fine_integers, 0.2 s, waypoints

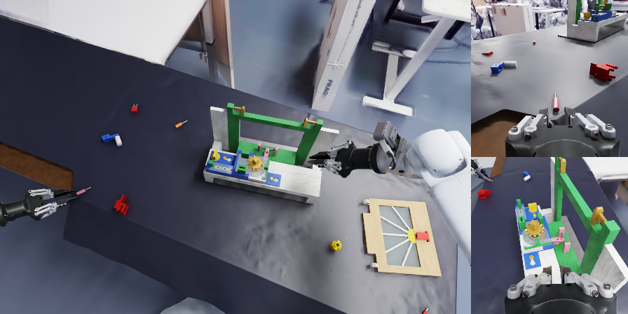R 587 -134 186, 11 70 -71, 99 -15 0, 13. L 326 537 13, 67 -61 -43, -67 -74 1, 25. Camera 198 -45 898, 42 14 -90, 31 -95 0
58673,-13396,18635,-19084,-16454,-7925,1321,32611,53735,1261,22123,-8413,14006,2521

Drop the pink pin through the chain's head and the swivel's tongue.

58671,-13390,18639,-19101,-16446,-7928,1282,33248,53101,1056,21998,-8616,13950,2563
